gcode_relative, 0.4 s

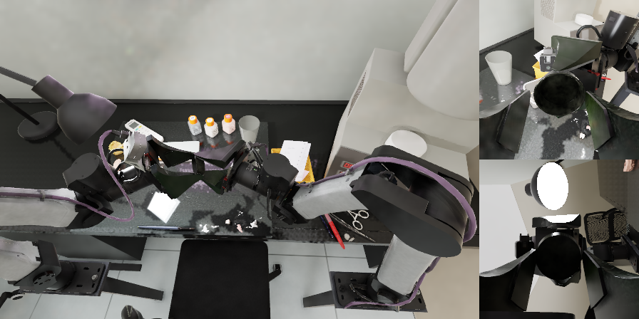R 236 37 197, 44 90 7, -23 18 -96, 60. L 231 56 202, 42 -90 14, -91 -40 14, 71. Camera -61 -81 645, 57 5 -82, 4 -100 -3

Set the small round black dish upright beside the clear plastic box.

T1 G91 G1 X1.5 Y-0.3 Z-0.3 A-0.1 B0.1 C-0.5 S45.2
T2 G91 G1 X-1.3 Y-0.9 Z0.2 A0.1 B-0.2 C-0.3 S44.7
